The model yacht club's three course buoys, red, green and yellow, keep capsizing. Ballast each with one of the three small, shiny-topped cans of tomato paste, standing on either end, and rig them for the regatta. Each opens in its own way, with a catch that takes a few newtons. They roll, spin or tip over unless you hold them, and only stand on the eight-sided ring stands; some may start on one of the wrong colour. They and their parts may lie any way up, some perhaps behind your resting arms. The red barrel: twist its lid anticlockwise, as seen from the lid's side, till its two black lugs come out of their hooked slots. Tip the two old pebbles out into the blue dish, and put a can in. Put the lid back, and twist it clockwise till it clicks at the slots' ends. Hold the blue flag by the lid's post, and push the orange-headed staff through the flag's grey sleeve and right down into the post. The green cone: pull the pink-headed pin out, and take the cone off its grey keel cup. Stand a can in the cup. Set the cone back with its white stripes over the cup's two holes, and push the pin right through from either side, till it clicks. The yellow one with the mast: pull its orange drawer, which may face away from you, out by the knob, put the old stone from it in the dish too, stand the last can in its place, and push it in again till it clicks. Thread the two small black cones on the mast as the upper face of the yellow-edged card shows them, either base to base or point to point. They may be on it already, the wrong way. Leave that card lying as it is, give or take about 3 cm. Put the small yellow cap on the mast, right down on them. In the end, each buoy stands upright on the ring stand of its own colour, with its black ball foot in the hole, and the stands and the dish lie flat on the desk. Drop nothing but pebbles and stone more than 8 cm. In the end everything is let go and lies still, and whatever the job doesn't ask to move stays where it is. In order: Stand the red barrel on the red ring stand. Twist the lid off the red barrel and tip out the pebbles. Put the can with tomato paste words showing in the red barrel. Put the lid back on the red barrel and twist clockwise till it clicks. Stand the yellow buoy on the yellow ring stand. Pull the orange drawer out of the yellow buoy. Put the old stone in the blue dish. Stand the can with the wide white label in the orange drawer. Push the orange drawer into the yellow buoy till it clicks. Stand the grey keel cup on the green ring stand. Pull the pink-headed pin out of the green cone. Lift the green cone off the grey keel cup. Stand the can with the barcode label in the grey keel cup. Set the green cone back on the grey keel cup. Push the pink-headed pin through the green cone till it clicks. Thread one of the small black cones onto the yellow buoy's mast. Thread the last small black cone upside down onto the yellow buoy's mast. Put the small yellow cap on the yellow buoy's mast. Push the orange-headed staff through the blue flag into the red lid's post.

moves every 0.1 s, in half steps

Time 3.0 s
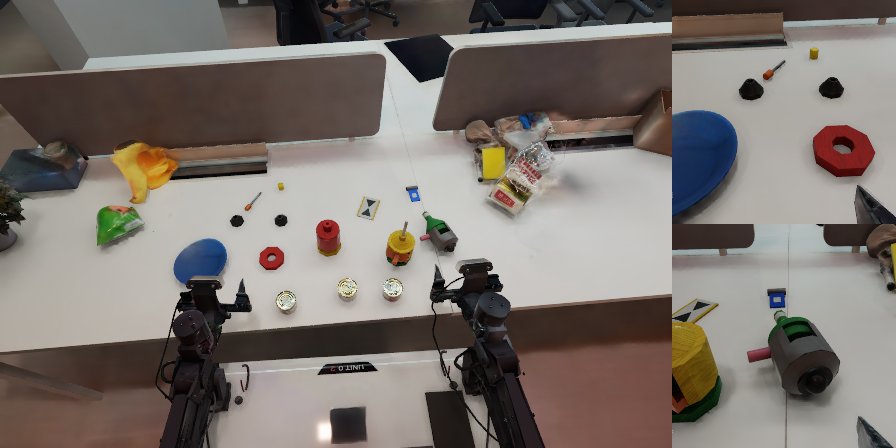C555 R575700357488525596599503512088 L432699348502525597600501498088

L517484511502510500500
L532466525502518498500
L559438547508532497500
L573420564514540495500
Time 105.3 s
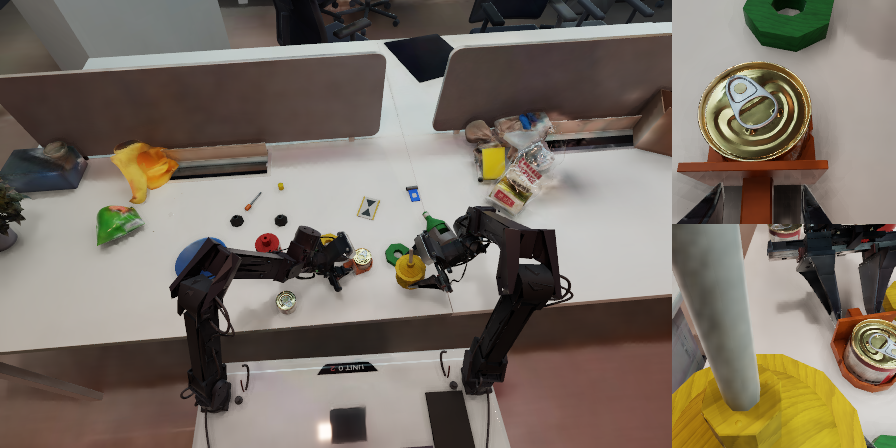C555 R545706353415549482480500598074 L511723369573563529536501407036

L498506502500498502465
L498506502500498502465
L498502500500500502479
L500502500500500502487
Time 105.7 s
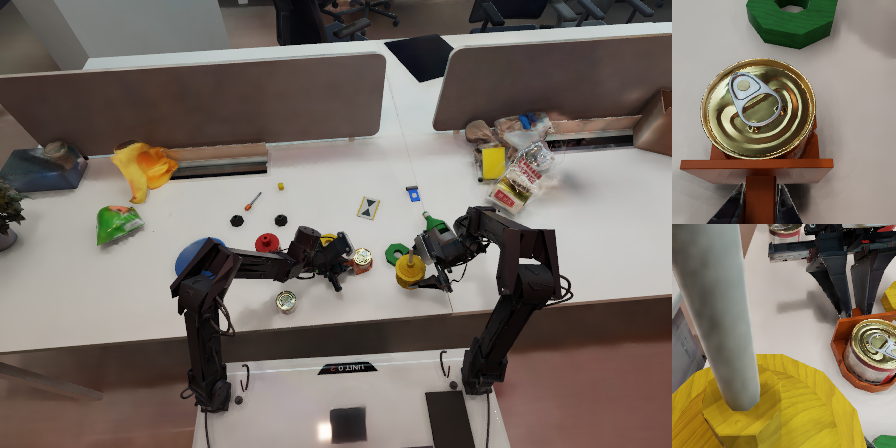C555 R545706353415549482480500598074 L511724369572563529536501407014

L500502500498500502487
L498502500498500502487
hold
hold
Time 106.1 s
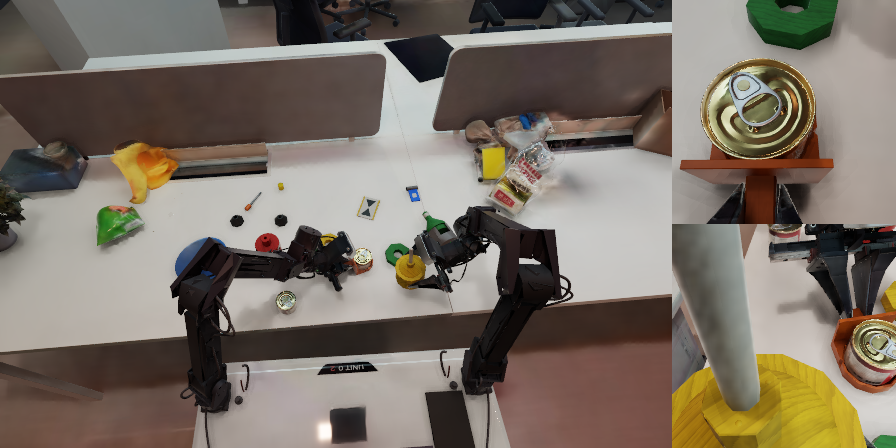C555 R545706353415549482480500598074 L511724369572563529536501407014

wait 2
R497478518503502508490 L498480498
R495454536509506515490 L500458496500500500490
R493442544510506521490 L512436481507508491490
R493446540510506521490 L530416470516518479490
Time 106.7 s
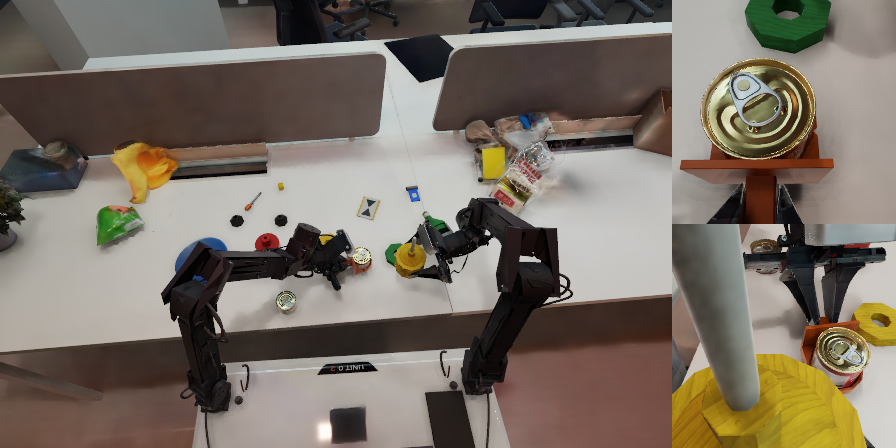C555 R545699359411543486482494598074 L510718367572564528536501407014

R494468522505504512490 L546402451520528470490
R497484508504502506490 L553396440523534466490
R498494502 L546410449520530470490
R498494502 L535426463518524473490
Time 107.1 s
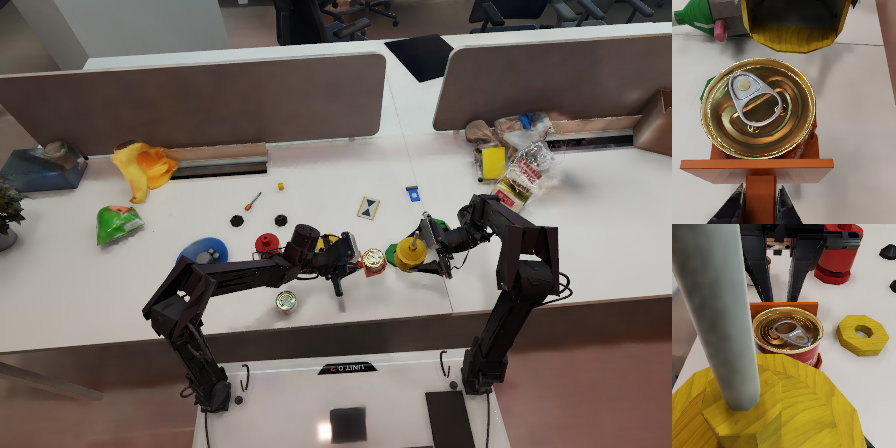C555 R545697361409540488484492598074 L517705358584549521521505402014

R498494502 L520454481511514483490
R498494502 L513470491509508489490
R498494502 L508476497507506492490
R500496502 L508478497507504492490
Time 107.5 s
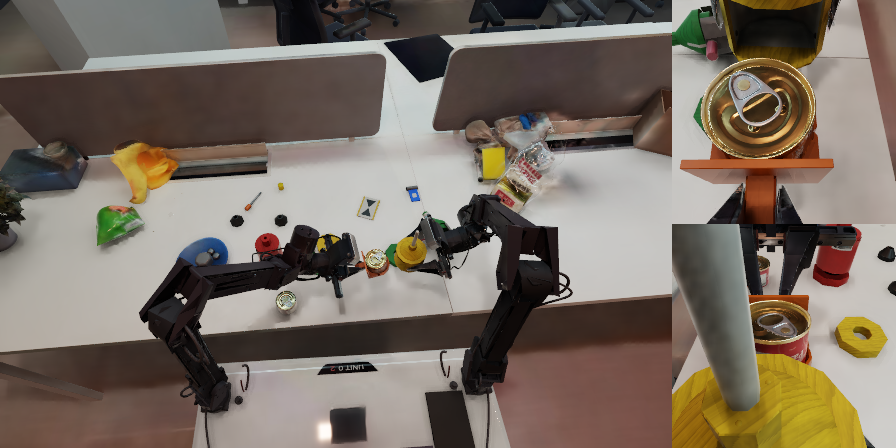C555 R544697361409540489484492598074 L518703357586547520519506402014

L508478497507504492490
L508478497505504492490
L506482498504504494490
L504490498
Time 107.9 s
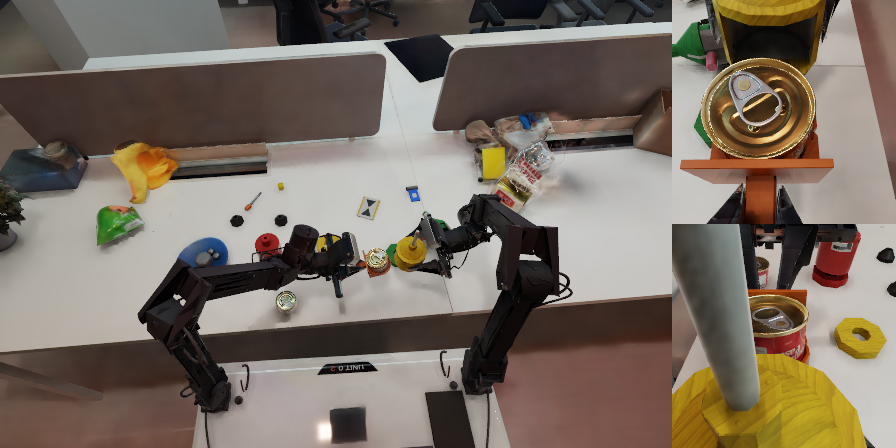C555 R544696361409540489484491598074 L519701356588544519517508402014

L504494500
L502496500
hold
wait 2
L506498502
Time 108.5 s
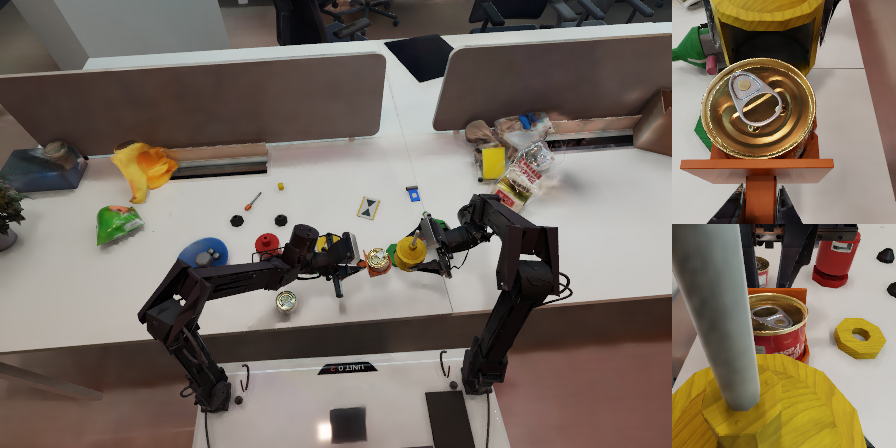C555 R544696361409540489484491598074 L519700356588543519517508402014

L512498503
L512498503500502498490
L512504505
L513506507
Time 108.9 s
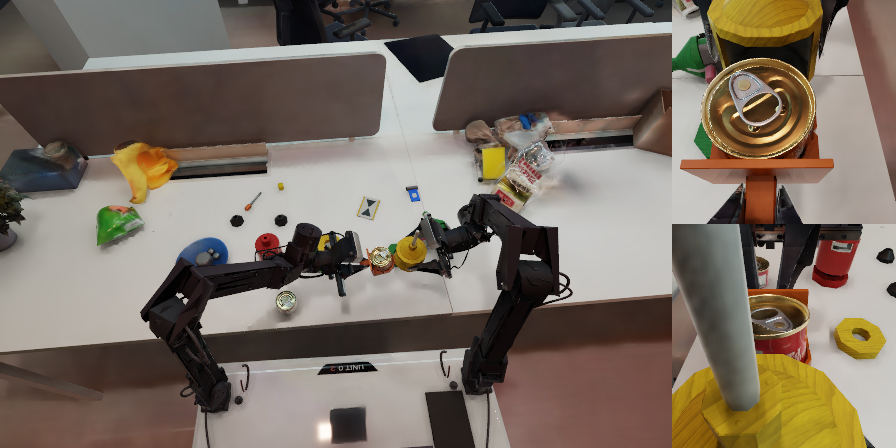C555 R544696361409540489484491598074 L522699357589542518516509402014

L512502505
L506504502
L502506504
L502512504
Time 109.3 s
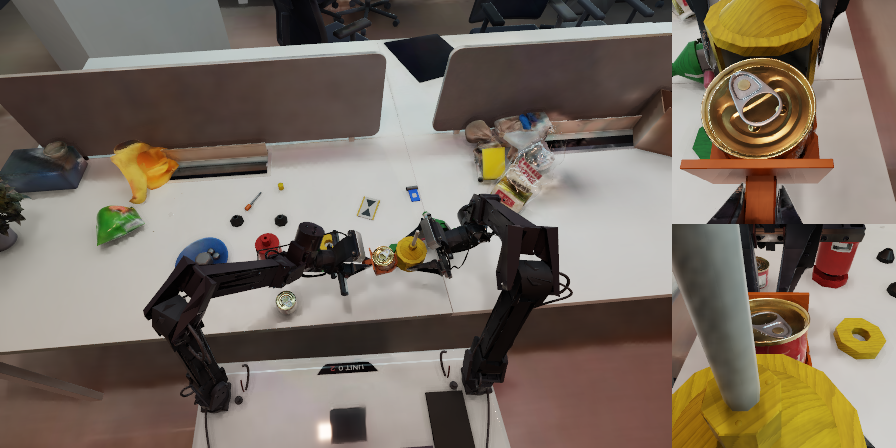C555 R544696361409540489484491598074 L523699357589542518515510402014

L502518506
L500518504
L502512504500498506490
L504508504497498512490
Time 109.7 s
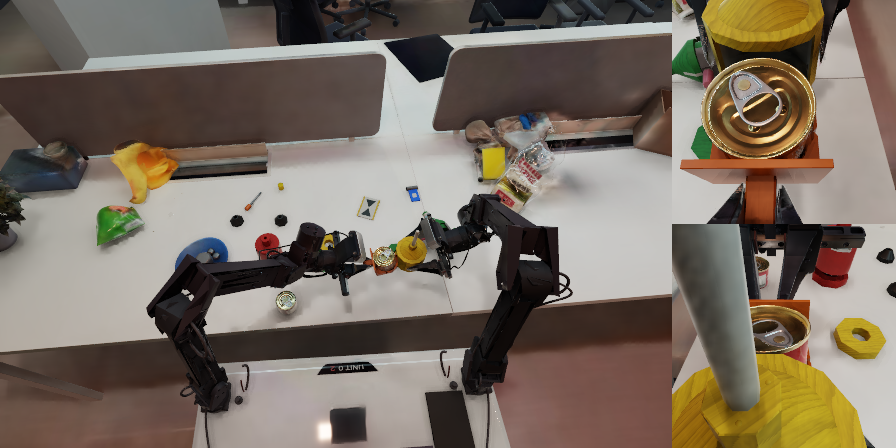C555 R544696361409540489484491598074 L524700357589542517515510402014

L506504504497496518490
L504504502496496520490
L504506500496496520490
L508500503497496516490
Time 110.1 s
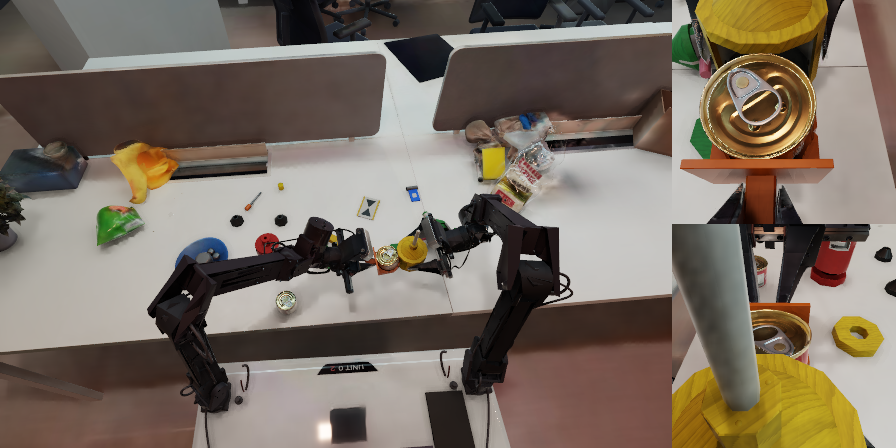C555 R545696361409540489484491598074 L525699358584551517515509402014

L508500503497496512490
L508502501497496510490
L506506504497496512490
L506506504497496510490
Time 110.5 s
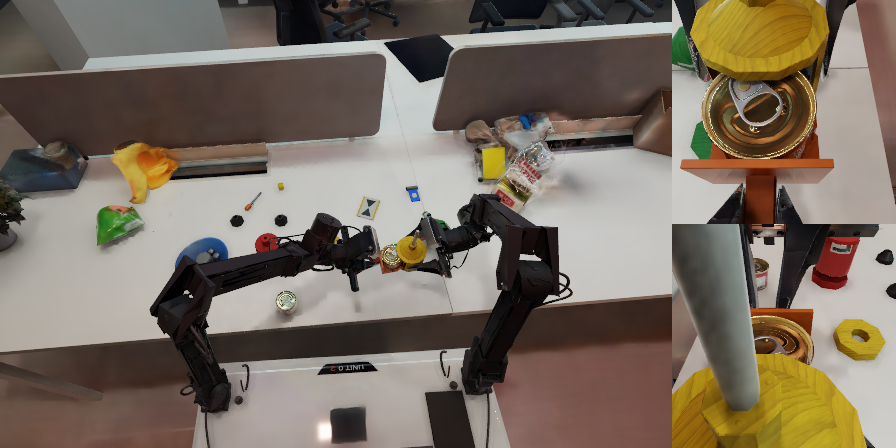C555 R544696361409539489484491598074 L527697358582555517515509402014

L504506504497496512490
L506504502497496512490
L506506502497498510490
L502508502498498506490
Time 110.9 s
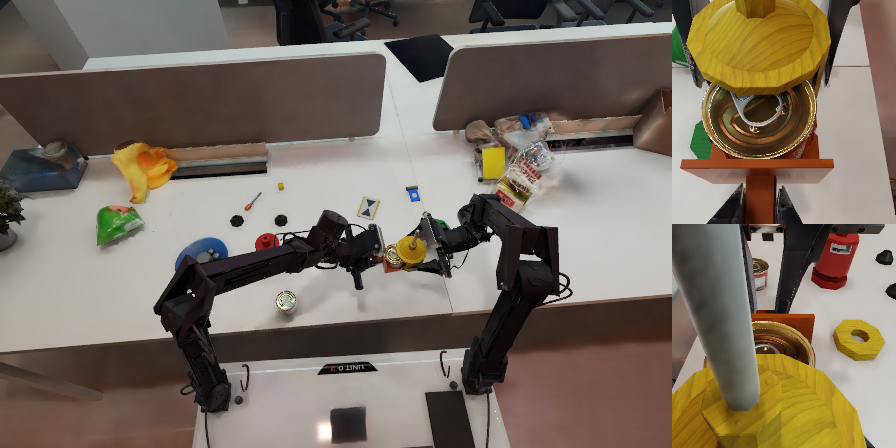C555 R544696361409539489484491598074 L529697358579558517515509402014

L498510504
L496510504
L496510502
L498510502
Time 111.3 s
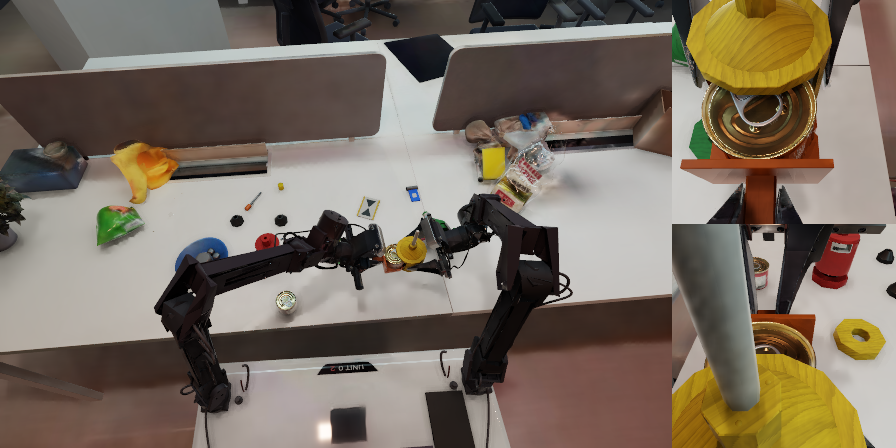C555 R544696361409539489484491598074 L529697358579559517515509401014

L498508504
L498504502
hold
hold
R496494500498500504490 L510506501500498504490
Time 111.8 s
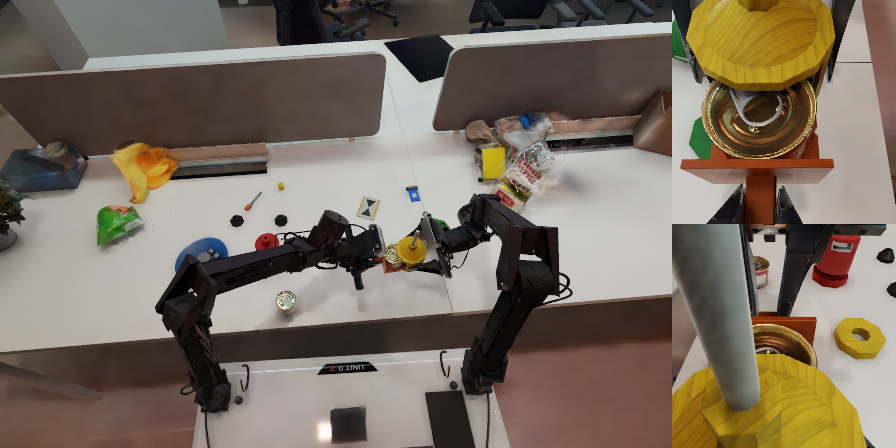C555 R544696361409540489484491598074 L529698358578560518515509402014

R494488500497502508490 L520510502498498506490
R492486499497502508490 L528506500498500504490
R488484499495502510490 L526504500498500500490
R488484499495502510490 L526500500500502498490
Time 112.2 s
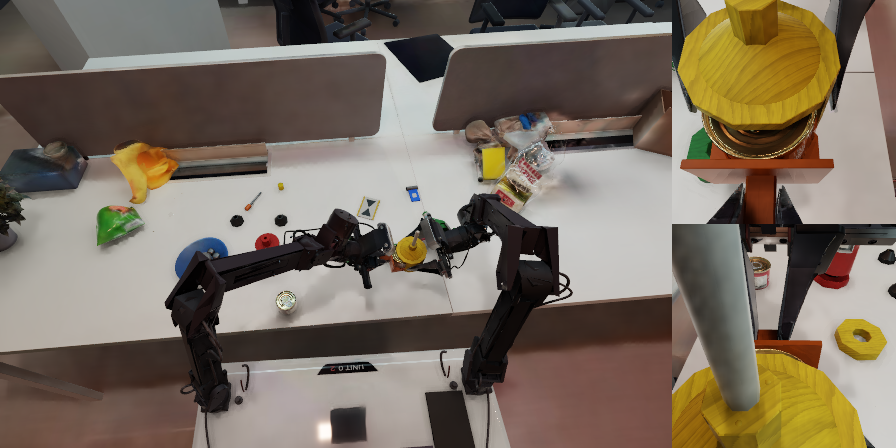C555 R544696361409539488483491598074 L534697359578560517515509402014

R488484499495502510490 L528496502
R490484501495504510490 L518498501
R488484501495504510490 L520494500502500496490
R488484501495504510490 L518492499
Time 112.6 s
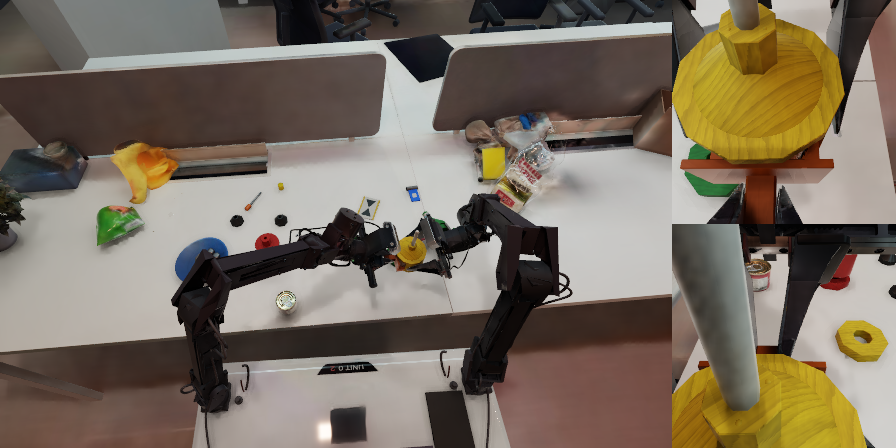C555 R544696361409539488483491598074 L537697359578560517514510402014

R490484501497502510490 L522490500502502494490
R492486501497502508490 L516494499
R492488499497502508490 L518492497502504494490
R490488497497502508490 L522490498502504494490
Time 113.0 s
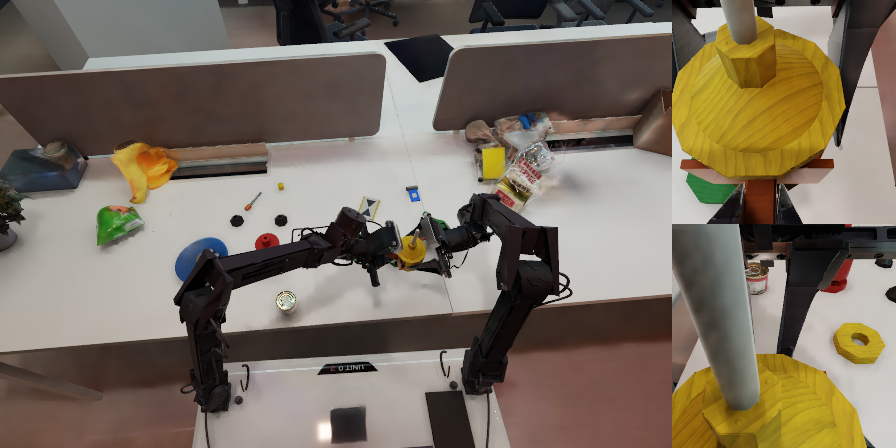C555 R544695361408538489484491598074 L538696360579559518515510402014

R490488497497500508490 L526488498503504492490
R488486497495500508490 L528486496505504492490
R486486495495500508490 L526484496505504492490
R485486493495500510490 L525486494505504492490
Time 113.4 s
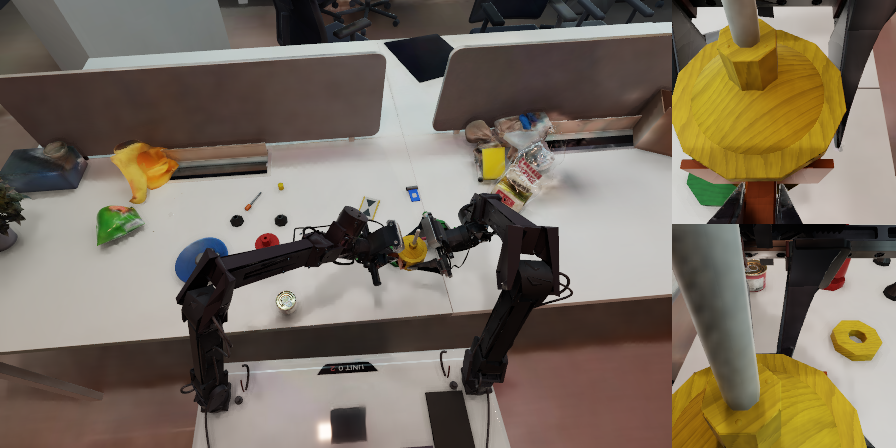C555 R545695362408539489485491598074 L539696360578560518515510402014

R484486495495500510490 L523486494505504490490
R484486495495500510490 L523484494505504490490
R484484495495500510490 L525484494505504490490
R484484495495500510490 L525486494505504490490
R484484495495500510490 L523484494505504490490
R484486495495500510490 L523484494505504490490
R484484495495500510490 L516490495502504494490
R484484495495500510490 L510496497500502496490
R484484495495500510490 L504500496498500498490
R484484495495500510490 L500504498498500500490
R484486495495500510490 L500504498498500500522
